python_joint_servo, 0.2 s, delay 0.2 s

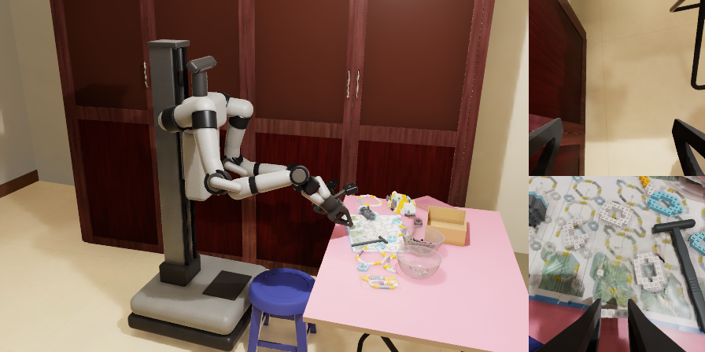R joints -17 16 -11 -98 6 58 -24, 659 -132 50, 61 35 -71, 48 -88 -1, 21. L joints 21 16 4 -117 -3 45 -2, 518 279 -88, 73 14 -67, 1 -98 -20, 89. Torso joints 400. Base. Camera 941 -1770 820, -32 88 -34, 94 34 0
right.servo_j([-0.295, 0.276, -0.197, -1.708, 0.104, 1.011, -0.417])
right.gripper.move(0.021)
left.servo_j([0.369, 0.275, 0.061, -2.044, -0.045, 0.789, -0.028])
left.gripper.move(0.089)
torso.move(0.400)
base.move(0.000, 0.000, 0.000)

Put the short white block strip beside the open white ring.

right.servo_j([-0.342, 0.103, -0.225, -1.577, 0.053, 1.027, -0.309])
right.gripper.move(0.015)
